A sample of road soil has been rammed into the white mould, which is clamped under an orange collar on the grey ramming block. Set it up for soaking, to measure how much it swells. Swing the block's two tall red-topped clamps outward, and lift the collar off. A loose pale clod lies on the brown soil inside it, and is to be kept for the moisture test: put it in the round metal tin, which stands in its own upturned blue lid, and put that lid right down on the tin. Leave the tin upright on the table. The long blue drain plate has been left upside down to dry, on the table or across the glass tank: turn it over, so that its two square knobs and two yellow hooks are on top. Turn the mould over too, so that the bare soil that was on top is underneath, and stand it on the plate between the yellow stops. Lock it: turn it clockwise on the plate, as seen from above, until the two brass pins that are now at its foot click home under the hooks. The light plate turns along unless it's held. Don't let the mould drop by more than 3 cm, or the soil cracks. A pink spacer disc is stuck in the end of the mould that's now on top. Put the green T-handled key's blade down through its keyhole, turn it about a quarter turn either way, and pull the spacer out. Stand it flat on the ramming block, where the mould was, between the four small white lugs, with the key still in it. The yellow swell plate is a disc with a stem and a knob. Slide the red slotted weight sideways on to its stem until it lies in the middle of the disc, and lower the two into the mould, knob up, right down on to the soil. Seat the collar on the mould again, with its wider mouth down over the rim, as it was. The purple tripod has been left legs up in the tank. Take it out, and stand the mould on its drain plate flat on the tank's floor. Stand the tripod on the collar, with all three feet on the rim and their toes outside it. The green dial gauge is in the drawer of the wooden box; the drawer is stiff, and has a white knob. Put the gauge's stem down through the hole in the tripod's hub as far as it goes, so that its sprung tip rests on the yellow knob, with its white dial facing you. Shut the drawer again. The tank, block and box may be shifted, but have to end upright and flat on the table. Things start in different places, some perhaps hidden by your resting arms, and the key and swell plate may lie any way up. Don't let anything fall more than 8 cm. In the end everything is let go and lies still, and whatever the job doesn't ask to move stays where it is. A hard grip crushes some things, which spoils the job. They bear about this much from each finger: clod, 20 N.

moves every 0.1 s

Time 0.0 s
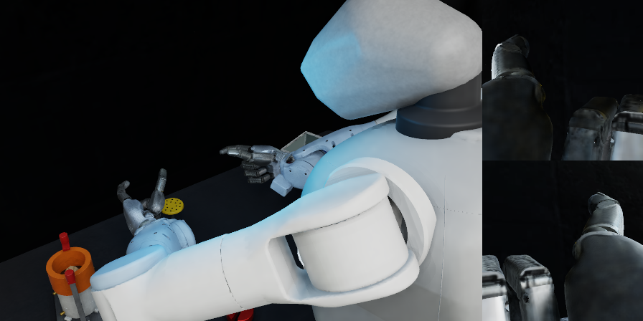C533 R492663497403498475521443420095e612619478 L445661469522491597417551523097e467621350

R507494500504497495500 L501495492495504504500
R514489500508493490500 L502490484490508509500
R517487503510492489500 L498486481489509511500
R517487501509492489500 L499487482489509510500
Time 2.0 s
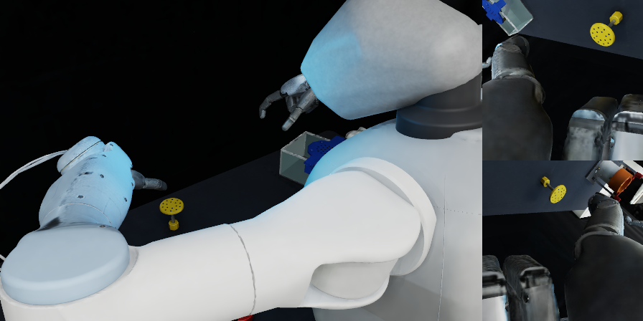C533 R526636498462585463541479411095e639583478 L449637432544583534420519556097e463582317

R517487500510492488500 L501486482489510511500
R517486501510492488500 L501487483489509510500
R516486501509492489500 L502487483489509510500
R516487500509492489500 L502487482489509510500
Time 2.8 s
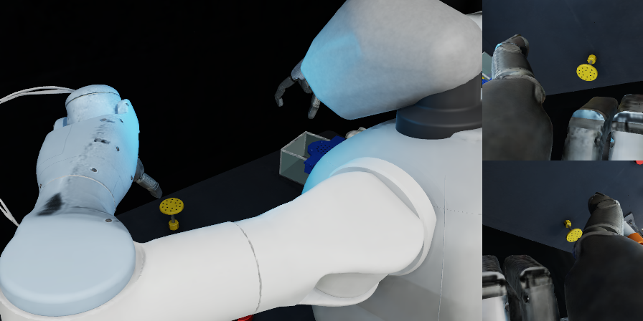C533 R538626499495598481554487417095e641576476 L451628418524597499430518570097e464578315

hold
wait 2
L497504497500499501500e501501498
L490517489500497502500e503504491
L481533478500495504500e507509482
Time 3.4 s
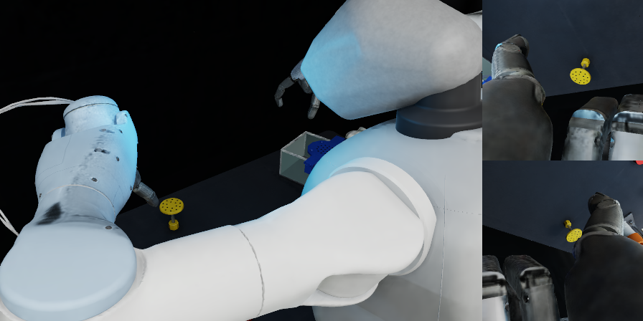C533 R538626499495598481554487417095e641575476 L448633415521598499428516567097e465580312

L477548467501493505500e511514474
L481558458501493505500e516517469
L490563452501495505500e520518466
L502565449502498504500e524519465
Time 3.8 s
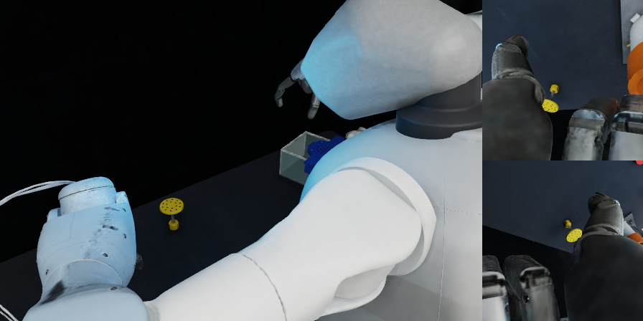C533 R538626499495598481554487417095e640575476 L441654400513599503422509562097e471586301

L516564450503500502500e527519466
L528556458504501501500e529520469
L536546469507503501500e529520473
L538536476506504499500e526516479
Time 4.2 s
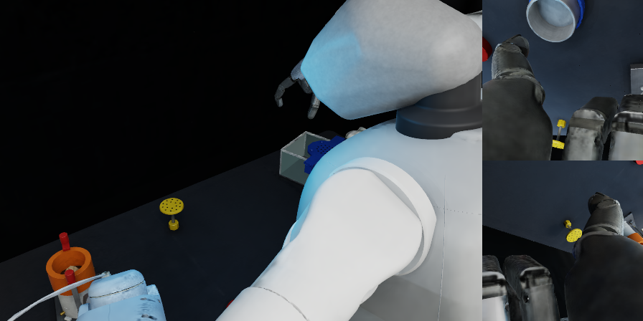C533 R538626499495598481554487417095e640575476 L454681381511599509424503565097e483594288

L532524484505503499500e520511485
L519512492503502500500e512506492
L507505497e505503497
hold
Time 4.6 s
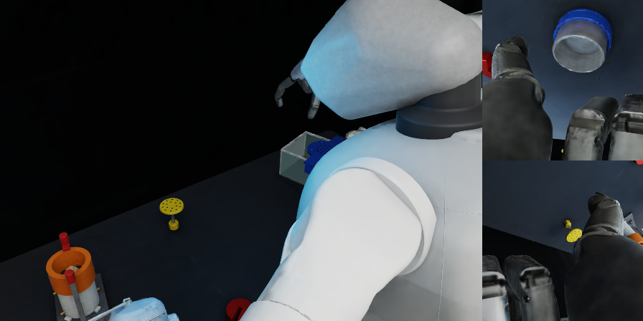C533 R538626499495598481554487417095e640575476 L461686378512599512426501567097e488597284

hold
hold
hold
L500506500500500500475
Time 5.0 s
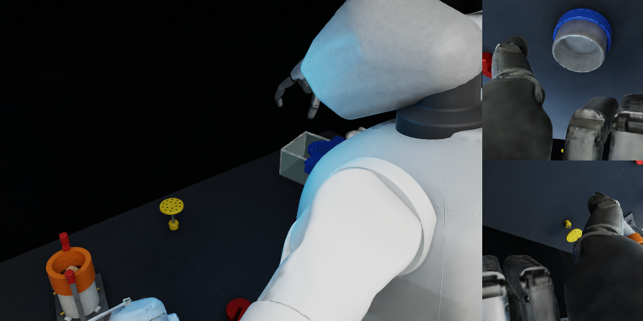C533 R538626499495598481554487417095e640575476 L461686378512599512426501567089e488597284

L500512500500500500475
L500513501500500500491
L500513501
L500513501
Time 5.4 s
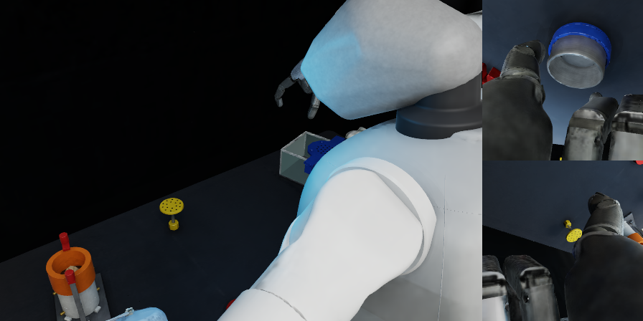C533 R538626499495598481554487417095e640575476 L461692378512599512426501567070e483595288

L500510501
L499504501500500500466
L499500500500500500466
L500500500500500500488
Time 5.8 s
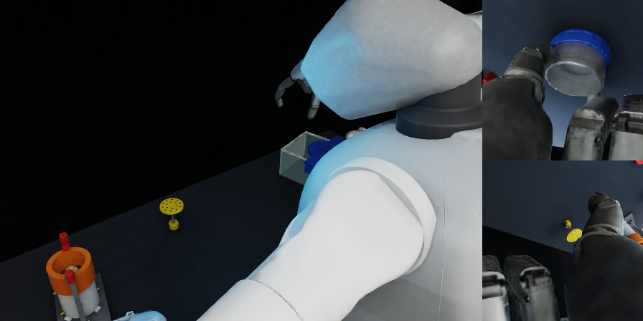C533 R538626499495598481554487417095e640575476 L461694378512599512426501567053e480594290

L500500500500500500488
L500500500500499500488
L500480500500501500490
L500460500500504500490
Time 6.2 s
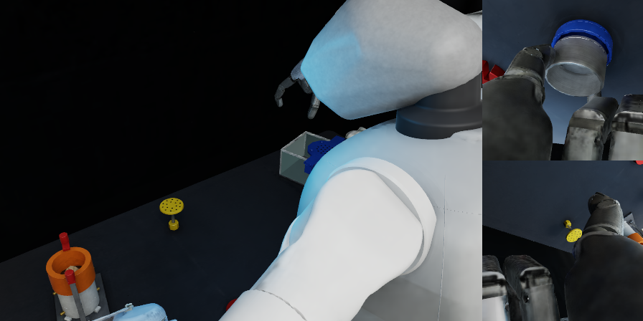C533 R538626499495598481554487417095e640575476 L461687379512599512428501569053e485596287

L499456498500508500490
L500457498500514500490
L500457499500516500490
L500457499500515500490e505491496
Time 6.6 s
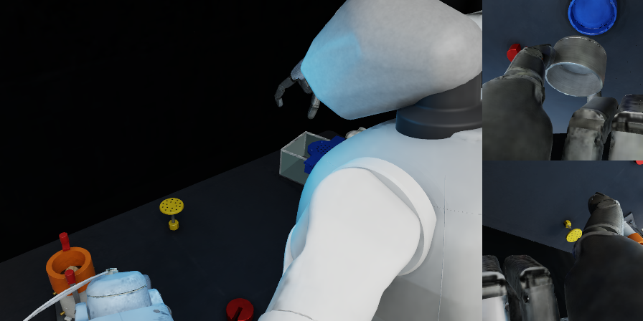C533 R538626499495598481554487417095e640575476 L461668378514599509443501582053e493597281

L500457500500515500490e500490498
L501458500500516500490
L499457500500516500490
L499457500500516500490
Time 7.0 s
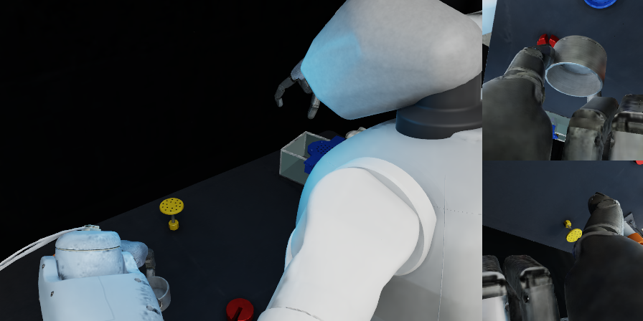C533 R538626499495598481554487417095e640575476 L461650378517598505465501594053e493594281

L499475501501509500490
L499494501e498494501
Le499494500
hold
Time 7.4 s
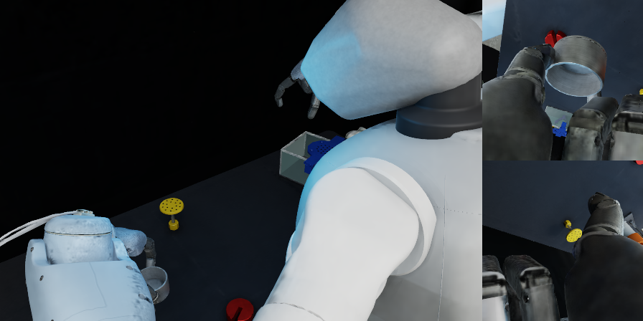C533 R538626499495598481554487417095e640575476 L461646378517598505469501595053e492593281

hold
hold
hold
hold
L500502502499501501490e497498502
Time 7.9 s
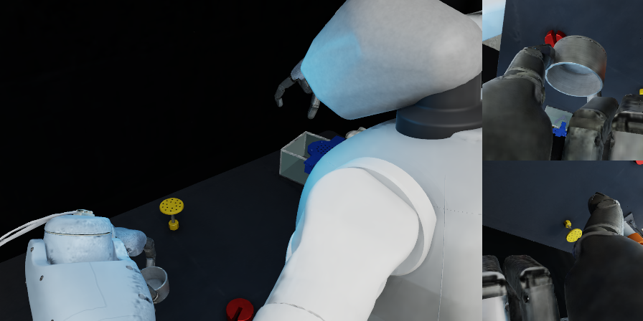C533 R538626499495598481554487417095e640575476 L461646378517598505469501595053e491592282

L501508508498503502490e490495507
L504516516496505503490e480491514
L508523523495507504490e472489522
L515530530495510504490e466490530
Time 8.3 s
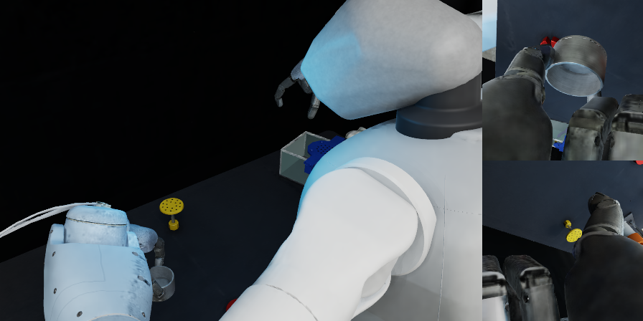C533 R538626499495598481554487417095e640575476 L463654386512599498477505597053e482589289

L523538535495512504490e462493539
L534543538496514503490e462498547
L547546539498515501490e465506553
L557546538500515500490e470512557
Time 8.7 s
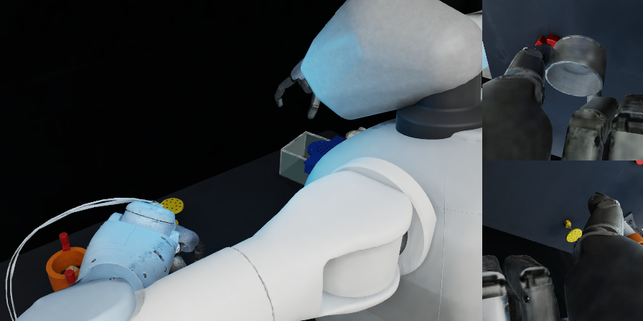C533 R538626499495598481554487417095e640575476 L479672402507599493496508600053e467590309

L566544534501514498490e476519558
L573539529502513496490e484524557
L576533524503512494490e491527553
L572526518504510494490e497528546
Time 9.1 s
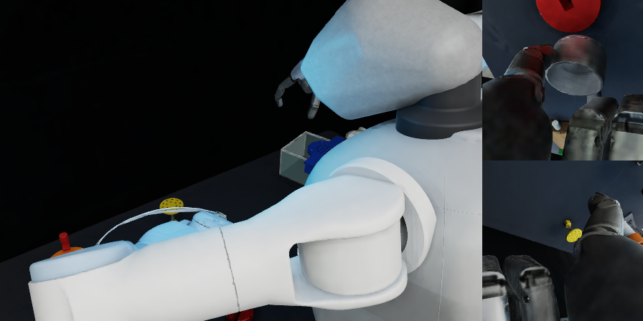C533 R538626499495598481554487417095e640575476 L509687415512599495514503599053e460599331

L563519512504508494490e501525537
L549513507502505495490e503520527
L530507503501503497490e503512516
L511502501e501504506
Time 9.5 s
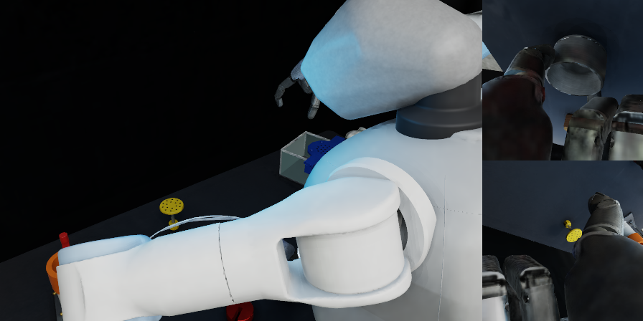C533 R538626499495598481554487417095e640575476 L526692417517598497521499598053e461606341

hold
hold
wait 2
L500504499501500500490
L500509499502500499490
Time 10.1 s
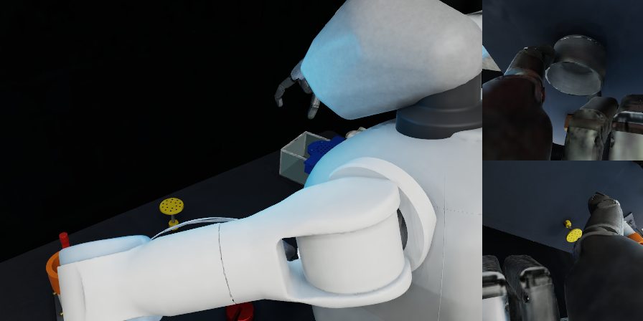C533 R538626499495598481554487417095e640575476 L526693417517598498521498598053e461607341

L500506499501500499523
L500502500500500500523
L500500500500500500514
hold
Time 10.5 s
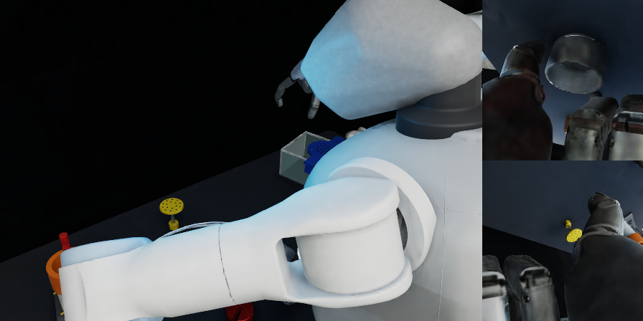C533 R538626499495598481554487417095e640575476 L526694417518598499521497598069e461607341

hold
hold
hold
L500480500500500500524
L500460500500500500524
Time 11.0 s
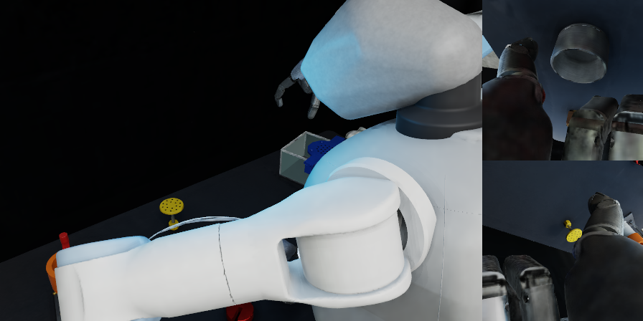C533 R538626499495598481554487417095e640575476 L526691417518598499521498598081e461606340

L499473501500500500512
L499493501
hold
hold
L485502503499497502500e500498497
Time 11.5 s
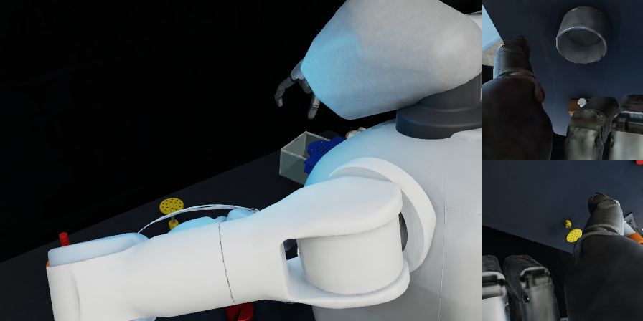C533 R538626499495598481554487417095e640575476 L526684417518598499521497598092e460603338

L445505510495489507500e499491491
L397502515490478512500e498484484
L361488512488468513500e499479477
L343469498488461509500e501477472
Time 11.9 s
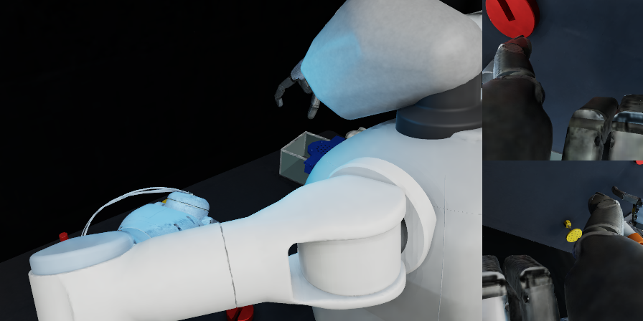C533 R538626499495598481554487417095e640575476 L477681421506599487482514597092e460596331

L346450481491458504500e503477469
L365437467496458498500e506480469
L394435460500463494500e507484472
L426445463503472493500e507489478
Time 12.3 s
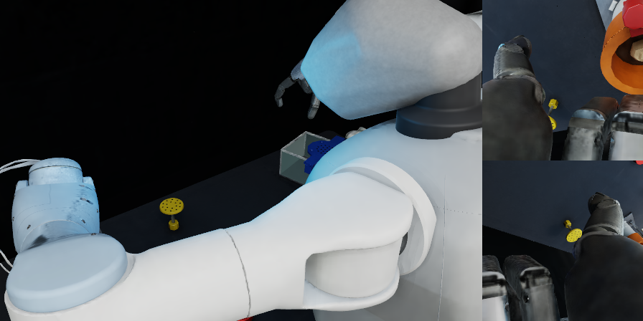C533 R538626499495598481554487417095e640575476 L429659409516598486437521574092e461588320

L459465476504483495500e505494486
L485487490502494498500e502498494
L498498498
hold
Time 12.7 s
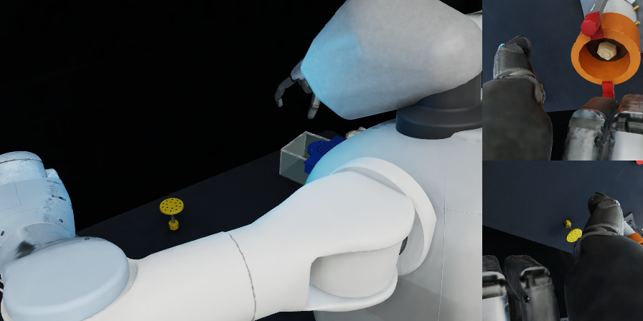C533 R538626499495598481554487417095e640575476 L419651403522597492428521566092e463587316

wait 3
L500506500
L500512501
L500514501
L500511501
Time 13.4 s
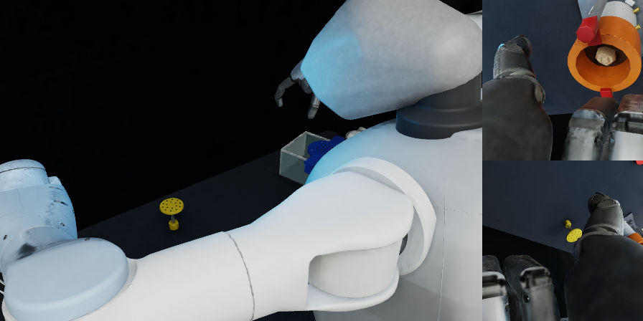C533 R538626499495598481554487417095e640575476 L419655403522597492428521566092e462588318

L499509505
L497508510
L497507510
L497504511
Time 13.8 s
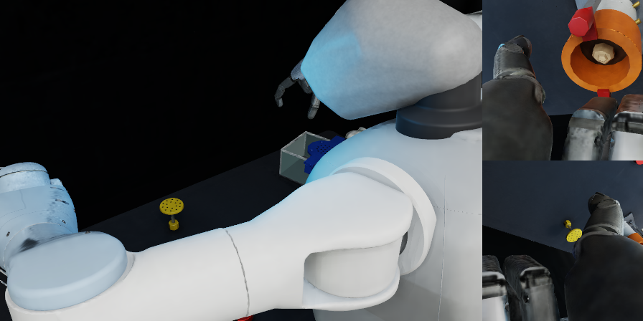C533 R538626499495598481554487417095e640575476 L418658406522597492427521565092e461589321

L496501512
L495500513
L497500510
L497501511
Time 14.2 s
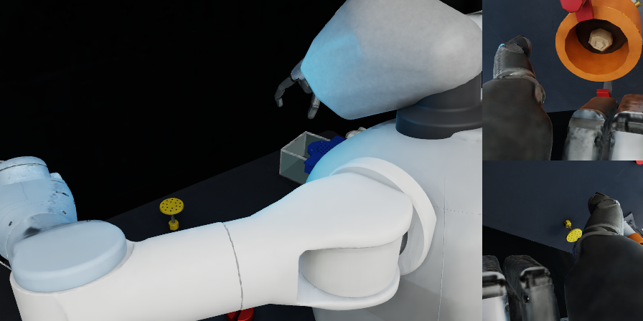C533 R538626499495598481554487417095e640575476 L416658412522597492427521565092e460589326

L495501512
L495501513
L497501510
L497502511
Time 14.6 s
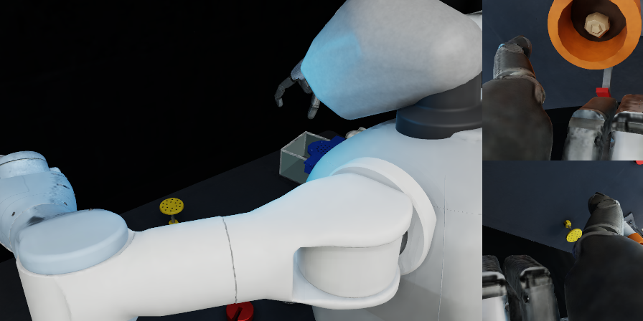C533 R538626499495598481554487417095e640575476 L414659416522597492427522565092e459590331

L496503512
L496504513
L497503510
L497503510
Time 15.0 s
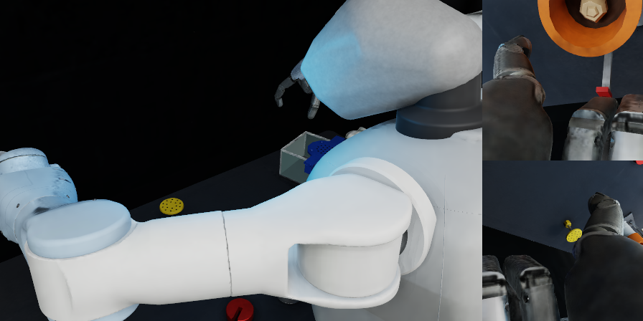C533 R538626499495598481554487417095e640575476 L412660421522597492427522565092e458591337

L496505512
L496506513
L497504509
L497505509
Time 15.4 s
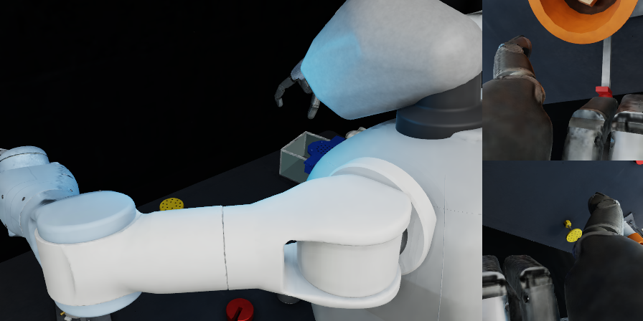C533 R538626499495598481554487417095e640575476 L410662425522597492427522565092e458592343

L496507511
L496508512
L497505509
L502482498
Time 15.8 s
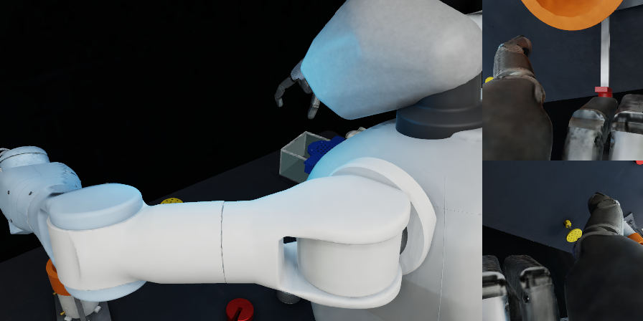C533 R538626499495598481554487417095e640575476 L409663428522597492428522566092e459593347

L506459488
L507454476
L511458468
L505477479
